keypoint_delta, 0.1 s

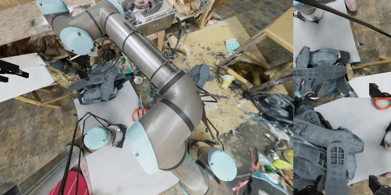R -385 442 329, -25 96 -15, 16 -11 -98, 88. L -582 298 223, -3 98 17, -98 0 -17, 88. Camera 802, -9 93 36, 100 9 0

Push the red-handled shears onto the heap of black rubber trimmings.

R502505499504500502499499501 L500500500500500500500500500
